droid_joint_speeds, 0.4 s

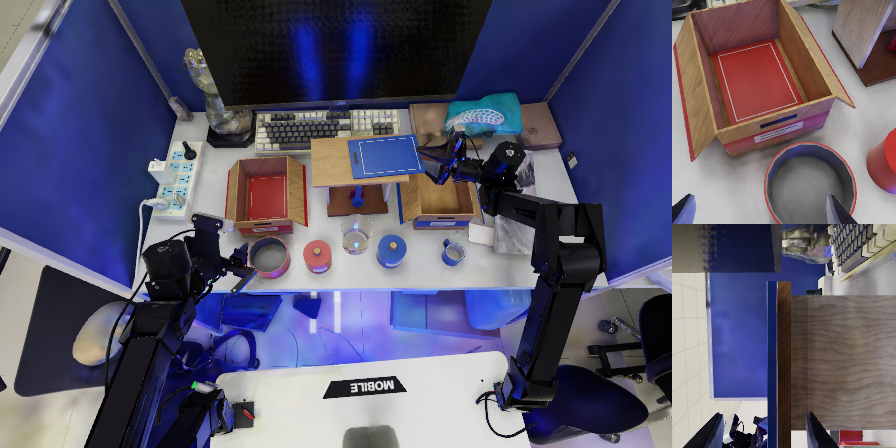R joints -4 128 77 55 -72 93, 520 -176 176, 39 92 0, 1 0 -100, 40. L joints 0 58 42 -20 15 12, 327 259 186, 76 -27 -59, -34 -94 0, 62. Camera 36 48 833, 44 -2 -90, -7 -100 -2

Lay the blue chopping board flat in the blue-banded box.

[0.00, 0.00, 0.02, -0.05, 0.00, -0.03, 1.00, 0.00, 0.00, 0.00, 0.00, 0.00, 0.00, 0.31]
